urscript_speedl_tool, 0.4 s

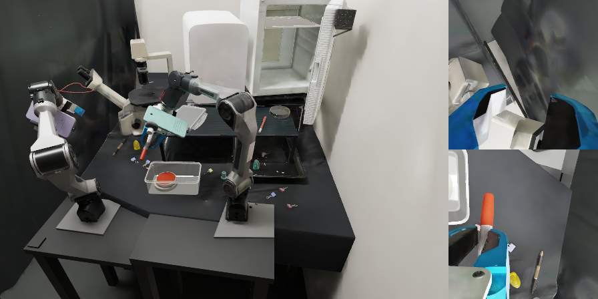R -291 623 904, -53 85 -4, -84 -53 -6, 14. L -614 544 1046, -28 60 75, -87 -49 7, 43. Camera 786, 1 58 81, 100 -1 0

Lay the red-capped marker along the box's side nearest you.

speedl(in_tool([0.065, -0.093, -0.040, -0.16, 0.11, 1.60]), a=5) # right
rq_move(255) # right
speedl(in_tool([0.000, 0.000, 0.000, 0.00, 0.00, 0.00]), a=5) # left
rq_move(176) # left
